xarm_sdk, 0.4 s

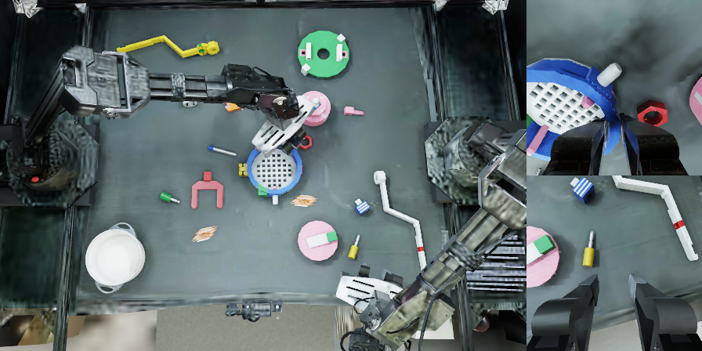R -241 -227 79, 42 -15 -90, -30 -95 1, 31. L 31 -67 29, -19 -15 -97, 72 -69 -4, 7. Camera -264 -1 990, 24 0 -97, -1 -100 0
right.set_servo_cartesian([-241.2, -227.0, 79.3, 179.2, -26.4, -17.4])
right.set_gripper_position(387)
left.set_servo_cartesian([31.0, -66.9, 29.3, -177.9, 14.0, 47.0])
left.set_gripper_position(89)

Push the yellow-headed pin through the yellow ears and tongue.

right.set_servo_cartesian([-224.9, -204.0, 63.8, 179.7, -31.0, -22.7])
right.set_gripper_position(394)
left.set_servo_cartesian([30.8, -66.7, 29.2, -177.8, 14.0, 47.1])
left.set_gripper_position(0)
